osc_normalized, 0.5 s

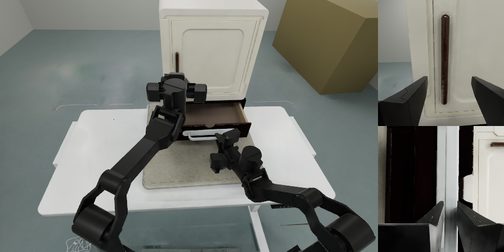R 413 -51 199, 90 44 -2, 2 2 100, 11. L 495 102 390, 100 1 1, 1 -100 0, 49. Camera -101 74 778, 70 -2 -71, 0 -100 3

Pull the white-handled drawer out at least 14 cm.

[-0.069, -0.011, 0.000, 0.000, 0.000, 0.000, 1.00, 0.000, 0.000, 0.002, 0.000, 0.000, 0.000, -0.16]
